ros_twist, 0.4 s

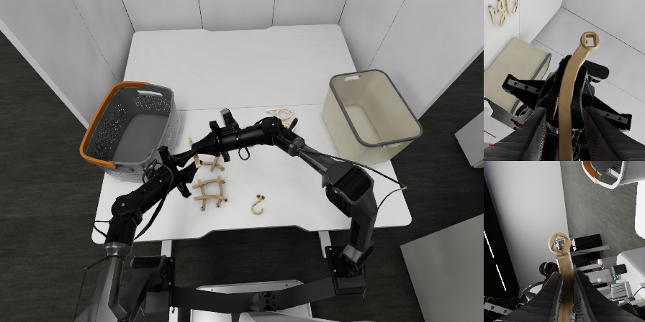R 295 150 332, -9 98 -17, -14 -18 -97, 10. L 254 154 345, 72 -67 -18, 44 23 87, 31. Camera -117 46 993, 48 -3 -88, -6 -100 0

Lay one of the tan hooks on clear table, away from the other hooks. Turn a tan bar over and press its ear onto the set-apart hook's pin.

right_twist: {linear: {x: -0.009, y: -0.095, z: -0.076}, angular: {x: -0.33, y: -0.40, z: -0.09}}
right_gripper: {position: 0.000}
left_twist: {linear: {x: -0.044, y: 0.054, z: -0.021}, angular: {x: 0.40, y: -0.11, z: 0.09}}
left_gripper: {position: 0.073}
